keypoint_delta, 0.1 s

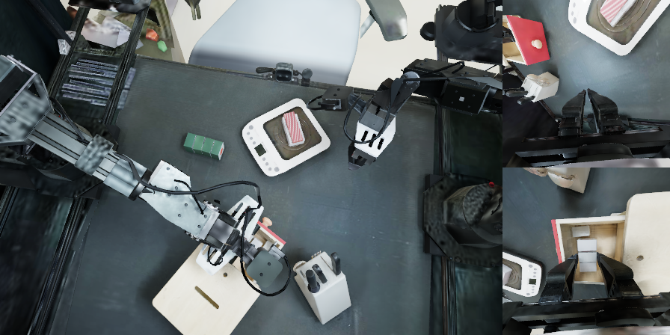R -13 670 48, 27 96 -7, -63 12 -77, 36. L 212 615 196, -20 92 -34, 48 39 79, 0. Camera 745, 0 96 30, 100 0 0

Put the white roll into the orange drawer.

R503505498493501492507499509 L500500500500500500500500500
